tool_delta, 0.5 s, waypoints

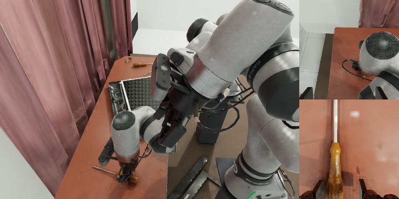R -77 792 408, -1 100 2, 32 -2 95, 54. L 15 398 323, -50 87 0, 6 3 100, 89. Camera 811, 0 67 75, 100 0 0

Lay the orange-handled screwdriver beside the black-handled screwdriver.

R499490505504499501499
